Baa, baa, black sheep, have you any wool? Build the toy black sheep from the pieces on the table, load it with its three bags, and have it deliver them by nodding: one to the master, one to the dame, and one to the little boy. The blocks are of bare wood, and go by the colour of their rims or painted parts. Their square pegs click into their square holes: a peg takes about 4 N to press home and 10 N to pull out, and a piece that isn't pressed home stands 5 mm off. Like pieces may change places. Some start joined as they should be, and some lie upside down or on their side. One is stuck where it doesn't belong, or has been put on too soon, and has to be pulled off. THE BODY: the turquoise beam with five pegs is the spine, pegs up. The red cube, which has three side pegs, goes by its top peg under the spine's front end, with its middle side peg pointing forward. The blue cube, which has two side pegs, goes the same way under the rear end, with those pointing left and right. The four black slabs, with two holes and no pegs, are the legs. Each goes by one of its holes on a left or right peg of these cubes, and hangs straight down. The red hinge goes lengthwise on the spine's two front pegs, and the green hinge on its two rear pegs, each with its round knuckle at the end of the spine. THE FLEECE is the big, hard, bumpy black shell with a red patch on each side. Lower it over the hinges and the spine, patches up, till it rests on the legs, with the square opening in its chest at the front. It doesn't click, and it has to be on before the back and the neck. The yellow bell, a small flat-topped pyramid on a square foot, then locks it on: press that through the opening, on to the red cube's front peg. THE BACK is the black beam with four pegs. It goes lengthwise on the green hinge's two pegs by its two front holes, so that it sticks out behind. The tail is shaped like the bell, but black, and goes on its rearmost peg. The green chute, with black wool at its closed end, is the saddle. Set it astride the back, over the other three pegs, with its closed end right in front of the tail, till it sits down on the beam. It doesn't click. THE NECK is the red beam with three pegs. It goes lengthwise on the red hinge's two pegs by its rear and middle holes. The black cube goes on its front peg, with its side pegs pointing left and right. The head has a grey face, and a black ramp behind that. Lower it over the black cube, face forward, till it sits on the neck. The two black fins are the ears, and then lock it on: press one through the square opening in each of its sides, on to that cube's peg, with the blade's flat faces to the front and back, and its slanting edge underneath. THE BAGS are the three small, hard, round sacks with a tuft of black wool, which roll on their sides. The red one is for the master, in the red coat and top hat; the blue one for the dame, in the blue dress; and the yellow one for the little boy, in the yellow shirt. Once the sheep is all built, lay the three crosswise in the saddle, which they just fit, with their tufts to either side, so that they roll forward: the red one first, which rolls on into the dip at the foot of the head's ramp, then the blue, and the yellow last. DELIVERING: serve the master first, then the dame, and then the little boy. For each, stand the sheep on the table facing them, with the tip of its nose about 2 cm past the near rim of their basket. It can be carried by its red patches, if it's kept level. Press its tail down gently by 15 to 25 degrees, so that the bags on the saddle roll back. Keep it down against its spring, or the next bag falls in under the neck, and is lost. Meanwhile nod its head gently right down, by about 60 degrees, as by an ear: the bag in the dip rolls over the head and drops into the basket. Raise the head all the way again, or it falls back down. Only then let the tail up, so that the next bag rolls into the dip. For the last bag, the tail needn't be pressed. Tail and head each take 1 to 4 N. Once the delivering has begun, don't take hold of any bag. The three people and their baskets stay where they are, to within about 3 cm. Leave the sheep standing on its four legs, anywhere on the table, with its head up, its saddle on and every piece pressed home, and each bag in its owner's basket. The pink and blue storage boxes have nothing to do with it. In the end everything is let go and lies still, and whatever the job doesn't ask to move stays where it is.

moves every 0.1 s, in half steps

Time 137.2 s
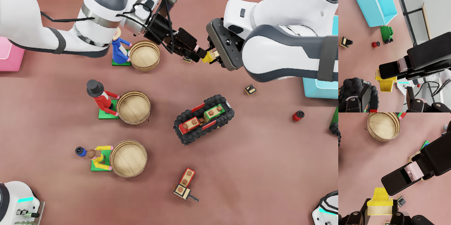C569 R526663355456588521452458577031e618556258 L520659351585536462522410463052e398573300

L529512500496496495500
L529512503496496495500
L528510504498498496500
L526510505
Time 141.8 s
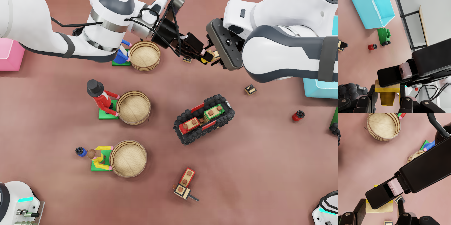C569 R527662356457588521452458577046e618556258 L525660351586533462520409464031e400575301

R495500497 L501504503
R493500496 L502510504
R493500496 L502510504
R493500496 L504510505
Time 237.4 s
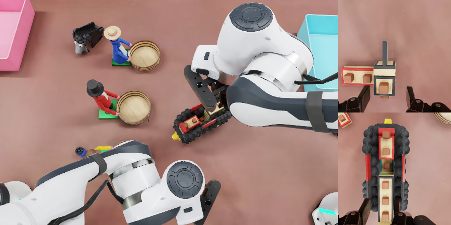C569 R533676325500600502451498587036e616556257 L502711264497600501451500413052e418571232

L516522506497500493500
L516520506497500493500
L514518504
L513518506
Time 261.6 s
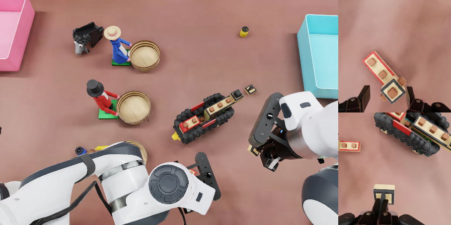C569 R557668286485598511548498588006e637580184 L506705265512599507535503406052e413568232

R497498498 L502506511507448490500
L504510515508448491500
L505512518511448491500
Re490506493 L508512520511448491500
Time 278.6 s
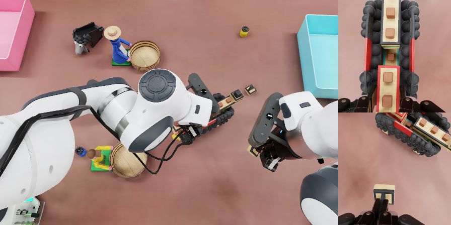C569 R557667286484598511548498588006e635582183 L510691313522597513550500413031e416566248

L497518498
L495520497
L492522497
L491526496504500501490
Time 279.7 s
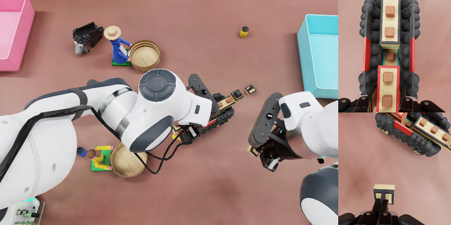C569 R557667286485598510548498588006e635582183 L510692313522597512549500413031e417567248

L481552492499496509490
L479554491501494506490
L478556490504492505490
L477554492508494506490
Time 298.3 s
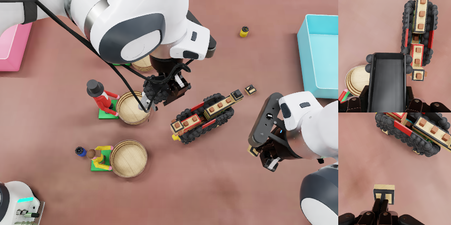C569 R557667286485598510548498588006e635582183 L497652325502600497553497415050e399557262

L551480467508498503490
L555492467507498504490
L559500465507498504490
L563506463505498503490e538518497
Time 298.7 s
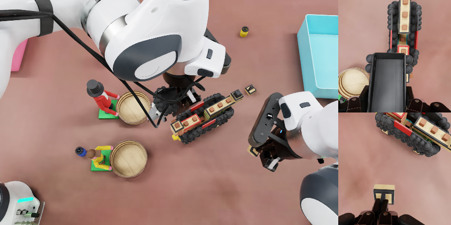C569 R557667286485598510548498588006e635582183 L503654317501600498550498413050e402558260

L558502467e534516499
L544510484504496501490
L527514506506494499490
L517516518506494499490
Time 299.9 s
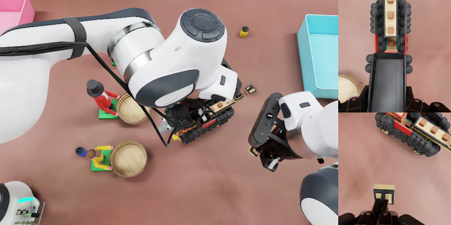C569 R557667286485598511548498588006e635582183 L509666312499600500548500412050e409562260

L508490510
L508486510
L508484510
L507484507
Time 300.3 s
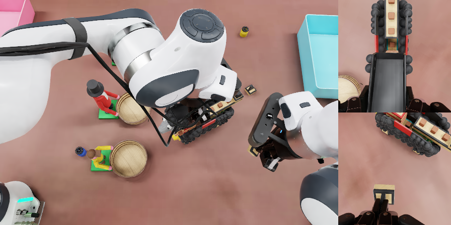C569 R557667286485598511548498588006e635582183 L509666313500600500549500413050e409562260

L507486504
L506488502
L501492498
L497496498
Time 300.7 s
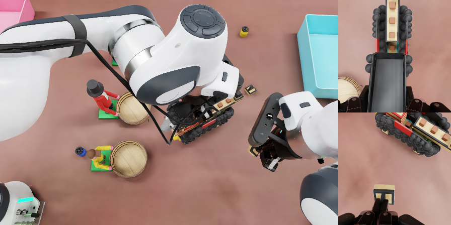C569 R557667286485598511548498588006e635582183 L511664313501600500550500413050e409562260

L494500498
L494500498
L494500498
L494500498
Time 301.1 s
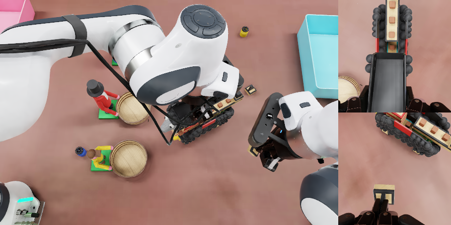C569 R557667286485598511548498588006e635582183 L511664313501600500550500414050e409562260

L496500499
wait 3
L497504501
L494508501501502498490
L493514500
L490520501502504497490
L493528500
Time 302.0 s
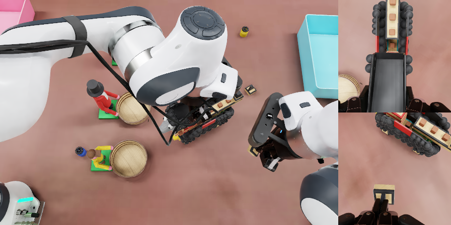C569 R557667286485598511548498588006e635582183 L510666313500600500550500414050e409562260

L496532502503504495490
L499528502503504495490
L501524503502504497490
L502520504
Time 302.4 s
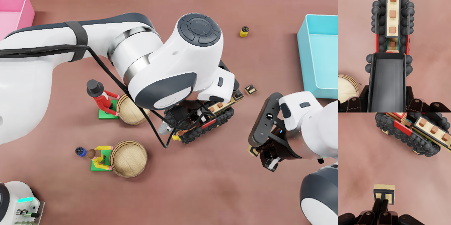C569 R557667286485598511548498588006e635582183 L509668312500600500550500414050e409562260

L506520506
L507520507503504495490
L509524508503504495490
L509526508502504497490
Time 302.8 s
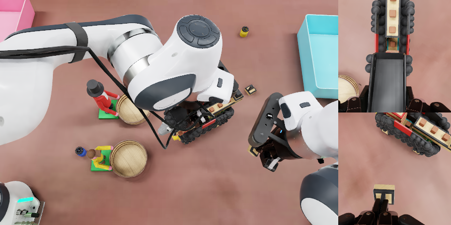C569 R557667286485598511548498588006e635582183 L509669312500600500550500414050e409562260

L509526508
L512526508
L513524509
L513522509502504494490
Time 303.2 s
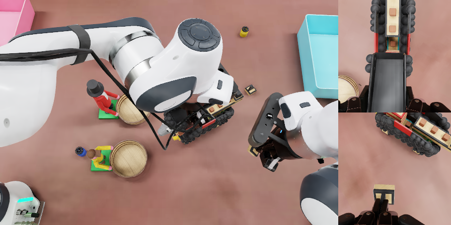C569 R557667286485598511548498588006e635582183 L509671312500600500550501414050e410563260

L513518509502504494490
L512516508501504496490
L510516507
L510516507
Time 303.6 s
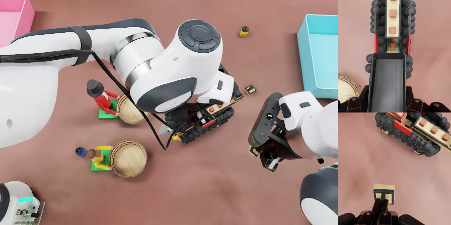C569 R557667286485598511548498588006e635582183 L509672313500600501550501413050e411563260

L508514506
L505512503
L503506502
hold
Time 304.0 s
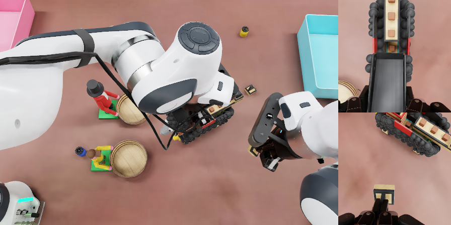C569 R557667286485598511548498588006e635582183 L510673313501600501549500413050e412564260

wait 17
L498500499
L498502499
L498504499
L498506499
L498512499
L498518499
L498524499
L498530499
L498534499
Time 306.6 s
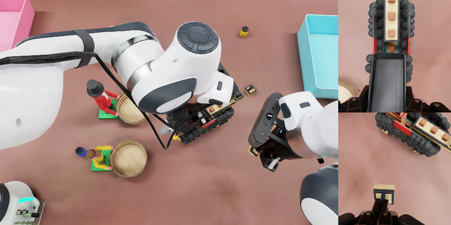C569 R557667286485598511548498588006e635582183 L510674313502600500549500413050e412564260

L498538499
L500540500
L502542501
L502542501
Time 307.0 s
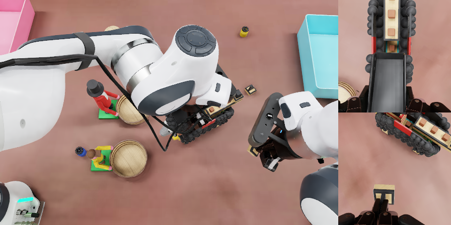C569 R557667286485598511548498588006e635582183 L510676313502600500549499413050e412564260

L502542501
L503538499
L503536499
L503534499
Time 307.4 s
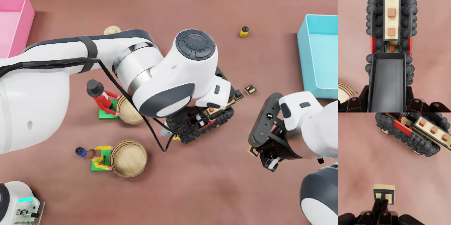C569 R557667286485598511548498588006e635582183 L510679313502600500549499413050e413565260

L503532499
L503530499
L503528499
L503524499
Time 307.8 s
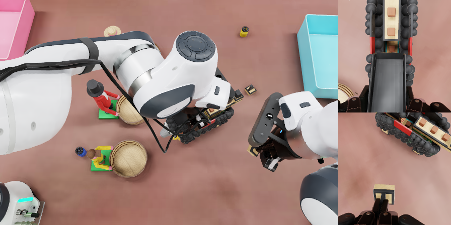C569 R557667286485598511548498588006e635582183 L510680313502600500549500413050e414565260

L503524499
L503520499
L503516499
L501508498
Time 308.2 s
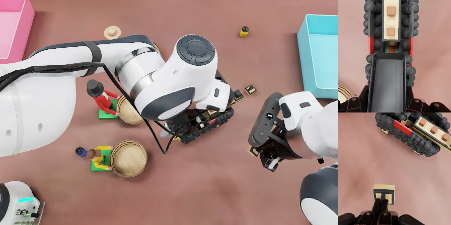C569 R557667286485598511548498588006e635582183 L510682313502600501549500413050e415566260

L500500500
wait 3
R491504499502504504495 L500502500
R482510498506506506495 L500504500
R459520497514512514495 L500504500
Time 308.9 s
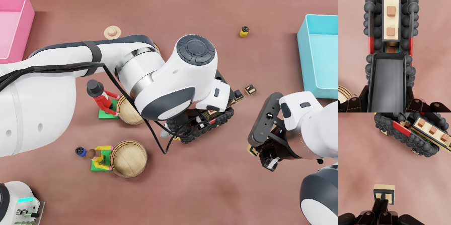C569 R556667286484598512550498587006e635582182 L510682313502600501549500413050e415566260

R440532494520516520495 L500504500
R427544490526522527495 L500504500
R426550489531524530495 L500504500
R429550491531526533495 L500504500
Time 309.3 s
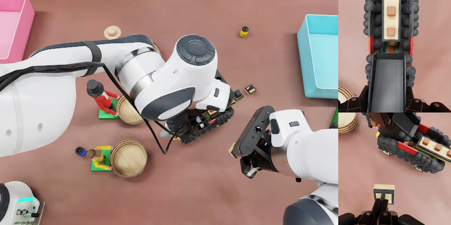C569 R543672284473593526559495581006e636583181 L510682313502600501549500413050e415566260

R435548493531526533495
R438548495531528533495e468536472 L500504500
R439546498532528531495e447542467
R434544502532530531495
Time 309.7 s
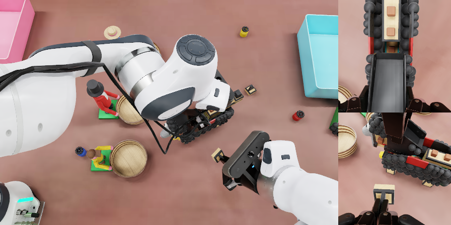C569 R533679281462582544569494572006e633587178 L510682313502600501549500413050e415566260

R427542509532530531495 L500504500
R421542517531530533495 L500504500
R422538527532530531495
R447524537526524522495
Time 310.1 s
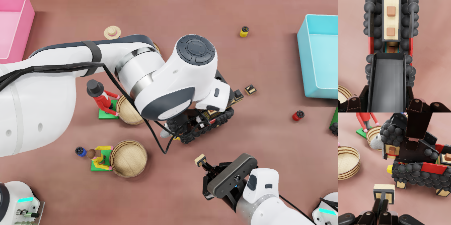C569 R520686278457570558579497562006e622595174 L510682313502600501549500413050e415566260

R456516552527522520495
R467508564529522522495
R470506567529520522495
R477506567527518518495
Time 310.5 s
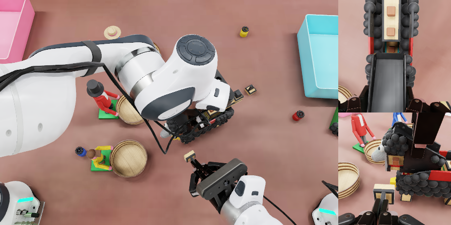C569 R513687281456560567584501554006e613605171 L510682313502600501549500413050e415566260

R487504566524514514495e454606479
R496500564522512510495
R500500558519510508495
R502500554516510506495
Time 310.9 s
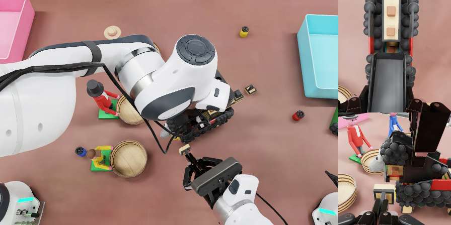C569 R510687286456554572586502551006e607612170 L510682313502600501549500413050e415566260

R507502548514510504495 L500504500
R510502547512508503495e486570488 L500504500
R510506547512506501495e490578486
R511504545512504501495
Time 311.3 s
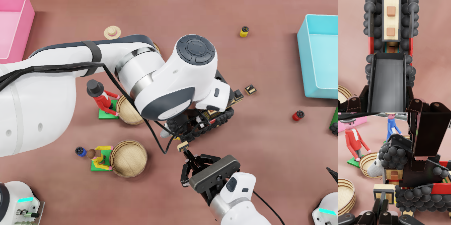C569 R509687288457553573587503549006e605614170 L510682313502600501549500413050e415566260

R511504541512504501495 L500504500
R512500539512504501495e496566488
R513500535511502498495
R514502533508504498495
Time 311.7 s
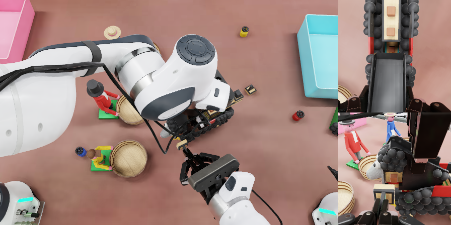C569 R508687289457551574587503549006e605618169 L510682313502600501549500413050e415566260

R515502532508504498495
R516502530508504498495
R514502526507502497495 L500504500
R509502518507500497495
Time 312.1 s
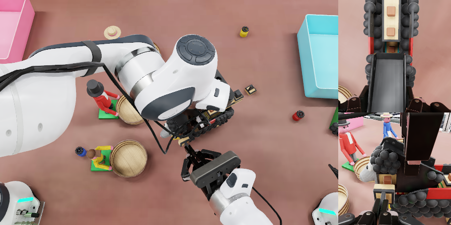C569 R510688292458550576588502548006e604621169 L510682313502600501549500413050e415566260

R505500511
hold
R499500494
R497500491
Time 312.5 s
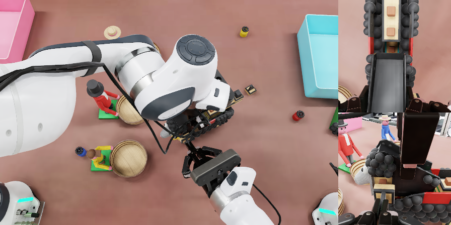C569 R510688294458548577588500548006e604624168 L510682313502600501549500413050e415566260

R499500490
R501500491
R502500494
R503500495
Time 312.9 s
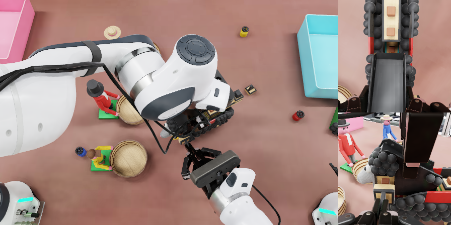C569 R510688293458548577588500548006e605624168 L510682313502600501549500413050e415566260

R504500498
R504500498 L500504500
R504500501
R504500501 L500504500
R504500501
hold
L500504500
L500504500
R504498501 L500504500
hold
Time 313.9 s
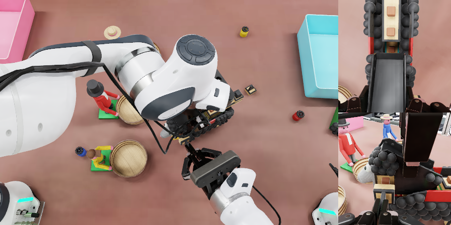C569 R510688293458549576588501548006e605624168 L510682313502600501549500413050e415566260

hold
hold
L500504500
hold
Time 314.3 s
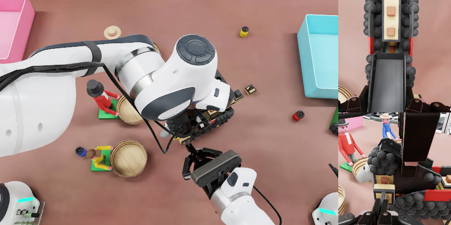C569 R510688293458550576588501548006e605623168 L510682313502600501549500413050e415566260

hold
L500504500
R496496502501500498495
R494492506501498496495 L500504500
R492492509
R491494511 L500504500
R491498511 L500504500
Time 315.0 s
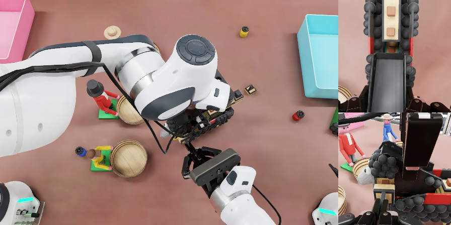C569 R510687293458550576587500549006e605622168 L510682313502600501549500413050e415566260

R492500512 L500504500
R492502512
R492502512 L500504500
R491500511 L500504500
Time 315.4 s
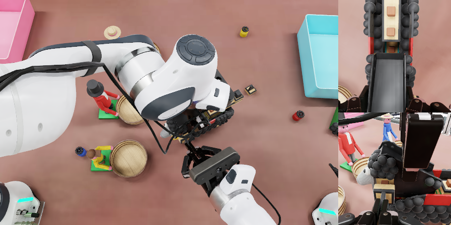C569 R510687294458551575587499549006e604622168 L510682313502600501549500413050e415566260

R491500511 L500504500
R491500511 L500504500
R490502508
R490500508 L500504500
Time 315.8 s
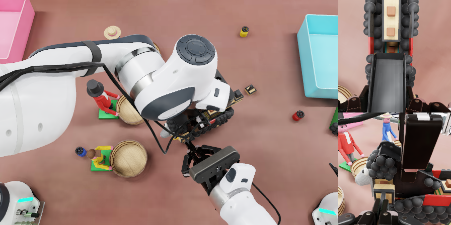C569 R510687295459551575587499549006e604622169 L510682313502600501549500413050e415566260

R489500505 L500504500
R489500502 L500504500
R491500503 L500504500
R493498503 L500504500
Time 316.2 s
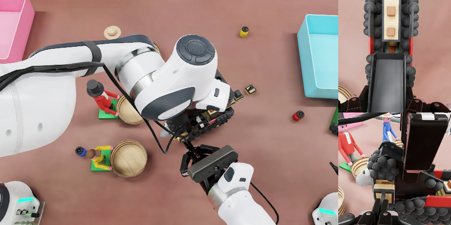C569 R509687295459551575587499549006e603622169 L510682313502600501549500413050e415566260

R496498502 L500504500
L500504500
L500504500
hold
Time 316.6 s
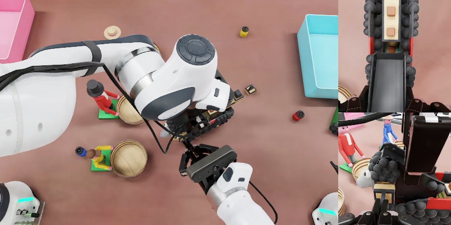C569 R508687295458550576587499549006e603624169 L510682313502600501549500413050e415566260

L500504500
L500504500
hold
L500504500
R503498499 L500504500
L500504500
R502498501 L500504500
L500504500
L500504500
hold
R501498503 L500504500
L500504500
R499498504 L500504500
R499498504
R498498506
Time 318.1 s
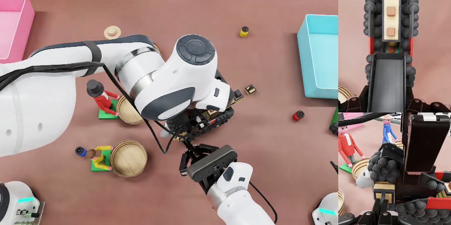C569 R508687296458550576587499549006e603624169 L510682313502600501549500413050e415566260

R497498508
R497498508
R496498509 L501504498
R496498509 L502504494
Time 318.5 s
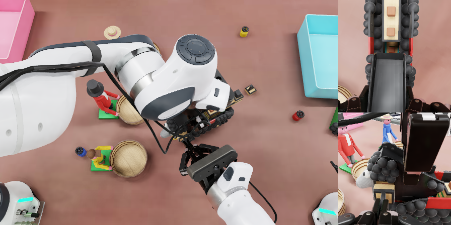C569 R508687296458550576587500549006e603625169 L510682313502600501549500413050e415566260

R495498511 L503504492
R494496513 L505504489
R496496514 L507504486
R494496516 L508504484
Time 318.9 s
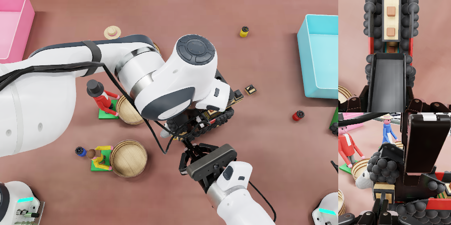C569 R508687296458550575587500549006e603626168 L510682313502600501549500413050e415566260

R494496516503502499495 L510504481498498499490
R494494516 L511502476
R495494518504500501495 L512502474
R494494520505500503495 L514502471
